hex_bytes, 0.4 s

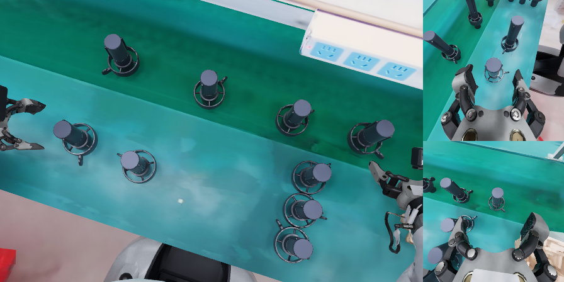R 400 714 107, 4 59 80, 100 -2 -4, 121. L -383 747 192, 85 53 5, 6 0 -100, 81. Camera 942, 0 98 21, 100 0 0

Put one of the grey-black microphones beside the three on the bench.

8008008008008008000007177FB98380B806800558
